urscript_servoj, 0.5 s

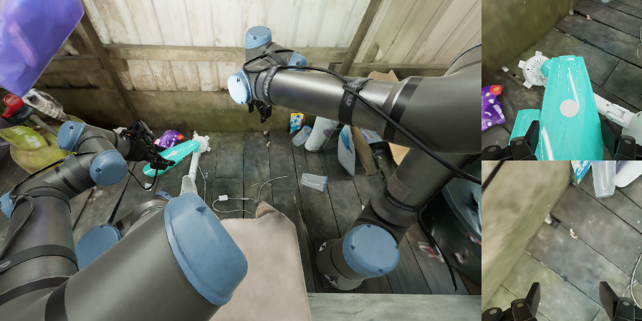R joints -47 -101 -97 -72 85 97, 513 -82 207, 7 -10 -99, -81 -58 0, 72. L joints -46 -54 -150 -69 52 97, 347 260 154, 39 -49 -78, -80 -61 -2, 75. Camera -118 0 765, 59 -2 -81, -1 -100 1
servoj([-0.8274, -1.7582, -1.6913, -1.2597, 1.4795, 1.6948]) # right
rq_move(44) # right
servoj([-0.8063, -0.9400, -2.6171, -1.2088, 0.9137, 1.7002]) # left
rq_move(36) # left

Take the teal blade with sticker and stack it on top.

rq_move(47) # right
servoj([-0.6287, -0.9476, -2.5924, -1.3380, 0.9388, 1.9020]) # left
rq_move(80) # left
